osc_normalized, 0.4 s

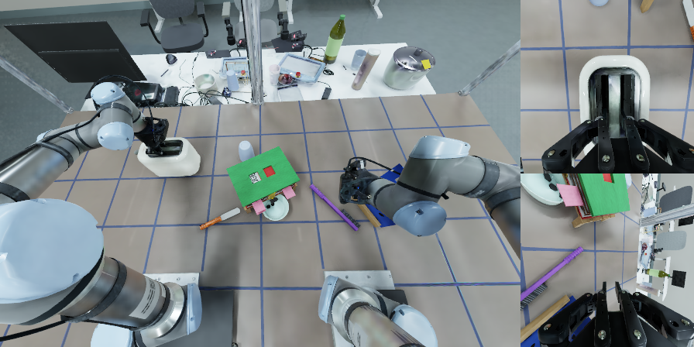R 449 -326 210, 67 3 -74, 74 3 67, 21. L 616 421 149, 1 0 -100, -100 -2 -1, 29. Camera 181 -34 810, 42 3 -91, -2 -100 -5

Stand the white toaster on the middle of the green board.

[0.000, 0.000, 0.000, 0.000, 0.000, 0.000, 0.51, -0.001, 0.000, 0.000, 0.000, 0.000, 0.000, 0.34]
